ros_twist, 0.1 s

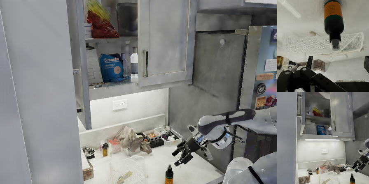R 373 -33 156, 42 57 -71, -80 60 1, 88. Camera -325 714 851, 77 -56 -30, -59 -81 0

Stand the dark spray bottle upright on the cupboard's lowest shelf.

twist: {linear: {x: 0.029, y: 0.038, z: -0.117}, angular: {x: 0.00, y: 0.00, z: 0.00}}
gripper: {position: 0.088}
